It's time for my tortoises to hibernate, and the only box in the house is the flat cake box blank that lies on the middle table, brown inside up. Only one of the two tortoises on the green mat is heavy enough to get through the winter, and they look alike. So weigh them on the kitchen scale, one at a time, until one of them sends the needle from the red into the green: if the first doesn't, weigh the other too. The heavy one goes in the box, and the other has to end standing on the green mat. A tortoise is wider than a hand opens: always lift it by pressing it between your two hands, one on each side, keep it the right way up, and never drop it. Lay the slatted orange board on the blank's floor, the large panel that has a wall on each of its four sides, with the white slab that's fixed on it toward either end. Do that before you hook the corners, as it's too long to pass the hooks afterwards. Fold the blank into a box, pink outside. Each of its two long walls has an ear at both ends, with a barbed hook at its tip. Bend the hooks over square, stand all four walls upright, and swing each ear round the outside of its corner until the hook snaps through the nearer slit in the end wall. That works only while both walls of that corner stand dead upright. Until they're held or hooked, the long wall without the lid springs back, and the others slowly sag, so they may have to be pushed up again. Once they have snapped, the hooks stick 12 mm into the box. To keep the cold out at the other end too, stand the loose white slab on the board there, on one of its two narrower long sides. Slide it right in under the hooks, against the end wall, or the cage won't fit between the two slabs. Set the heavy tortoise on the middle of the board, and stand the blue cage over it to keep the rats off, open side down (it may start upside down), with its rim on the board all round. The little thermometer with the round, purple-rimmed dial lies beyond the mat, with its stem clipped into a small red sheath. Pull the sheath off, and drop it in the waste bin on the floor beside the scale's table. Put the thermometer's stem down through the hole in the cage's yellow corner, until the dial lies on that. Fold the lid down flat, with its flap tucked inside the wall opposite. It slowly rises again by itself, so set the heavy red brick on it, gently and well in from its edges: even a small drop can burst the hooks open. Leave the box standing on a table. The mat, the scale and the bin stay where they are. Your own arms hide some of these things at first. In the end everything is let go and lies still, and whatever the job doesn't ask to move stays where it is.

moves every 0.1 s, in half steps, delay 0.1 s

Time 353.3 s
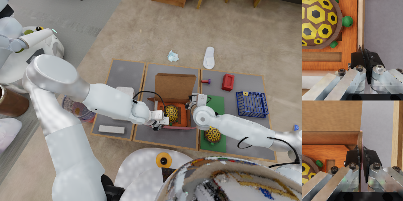C569 R561721330503585553600500494005e636632250 L517724290542591497493500400003e425587300

R501502496
R501502496
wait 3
R500502498498500500514
R500502498498500500510
R500500500500500500508
hold
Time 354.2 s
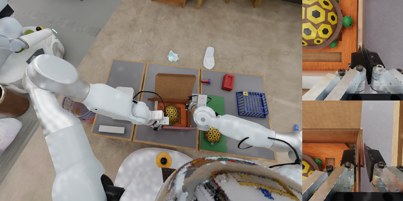C569 R561722329503585553600500495013e636632250 L517724290542591497493500400003e425587300

hold
hold
hold
R500500502500500500512
R500500502500500500512
R500476500500502500510
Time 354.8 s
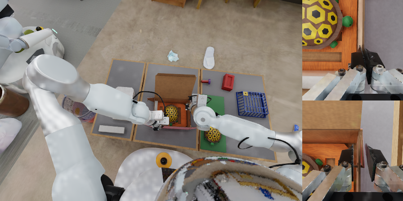C569 R561722329503585553600500495020e636632250 L517724290542591497493500400003e425587300

R500452498
R495448481494508503514
R494458458486516504513
R489476441483520507528
R486486437483522507522
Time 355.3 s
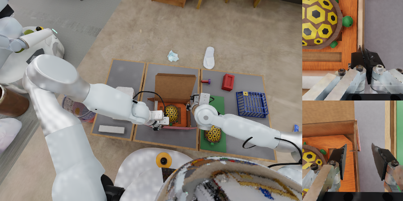C569 R562715324506588547599501487035e637629250 L517724290542591497493500400003e425587300

R489494453486516504515
R487496451487516506523
R488498437481522507519
R488498449484516504514e498480514
R487496451487516506514e499472518
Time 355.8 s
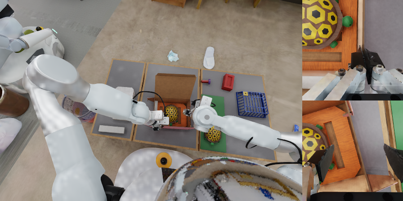C569 R560713307508595530594502466072e636630250 L517724290542591497493500400003e425587300

R491494441484520504511
R495496454486514504508
R491506457486514504500
R492516445484520504500e499484508
R492534459488512504500e498484512
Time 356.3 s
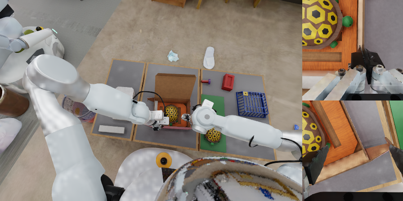C569 R558714294508599515587501451084e636628252 L517724290542591497493500400003e425587300

R500540488
R504542497
R499526496
R500514498e496484513
R498508502e496478517
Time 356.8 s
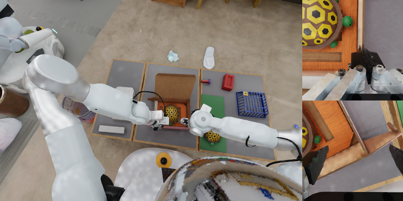C569 R557722290507599512586500448084e635627254 L517724290542591497493500400003e425587300

R502502514500488498494
R499496520500478500494
R500496516502486500495
R502496512502486500488
R500496514500476500489e501476506
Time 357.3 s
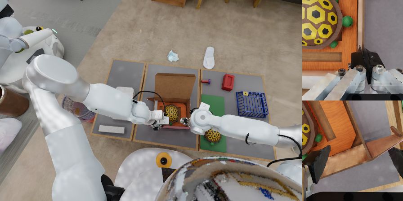C569 R557722292506599512590500457079e635623256 L517724290542591498494500400003e425587300

R502494514500470500479e503472506
R506494511502470500484
R505494509502470500476
R503496506502470500483
R503496506502476500477
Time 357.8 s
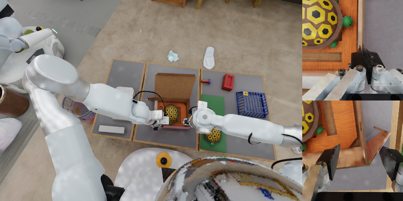C569 R557722294502599513599500484050e636619255 L517724290542591498494500400003e425587300

R505498505502482500484
R503498506502490500478
R505498505500496500484
R505496505500498500479
R505496505500500500486e502484502
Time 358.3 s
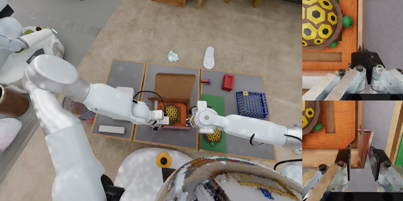C569 R559722294501599513600500495020e637617254 L517724290542591498494500400003e425587300

R505498505502500502483e500484502
R501496506502500502489
R503496504502500500495
R503496504
R503496504
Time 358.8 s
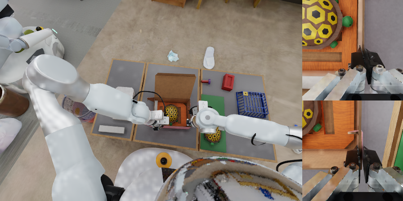C569 R559722294500599514600500495005e637615254 L517724290542591497494500400003e425587300

R503496506
R503496506
R503496506
R501498504
R501498504
R501498504
hold
L498502500500500500514
L498502498500500500508
L500502498500500500506
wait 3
L502500502500500500513
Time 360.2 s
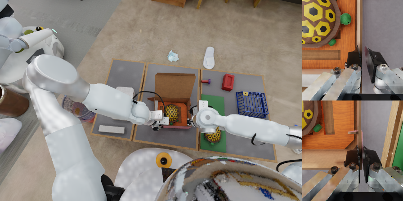C569 R560722295501599514600500495005e637615254 L517724290542591497494500400010e425587300

L500500502500500500513
L500500500500500500510
hold
hold
hold
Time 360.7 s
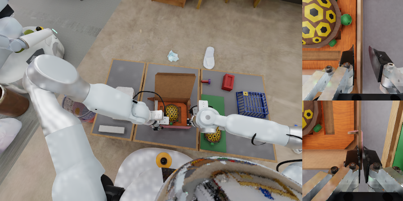C569 R560722295501599514600500494005e637615254 L517724290542591497494500400022e424587299

hold
L500496500
L500490500
L499468504500498500505
L498450510502494500505
L498448529503486495511
L494456539503476493509
L488468554505468493517
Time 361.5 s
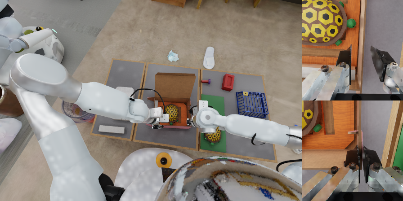C569 R559722295501599514600500494005e637615254 L516716293543590501501500400029e420583296

L489474558505466493513
L487480559503464493520e454520475
L487482561505464491514e456526476
L489488558505464491520
L488492556503464493514
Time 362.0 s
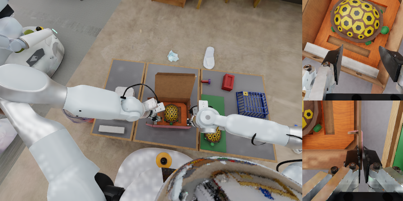C569 R559722295501599514600500494005e637615254 L513710308545587519532503405054e409586290

L488496556503464493519
L487498559505464491513
L485504559503464491516e483536494
L485506559503464493511e488538498
L487508559505466493510
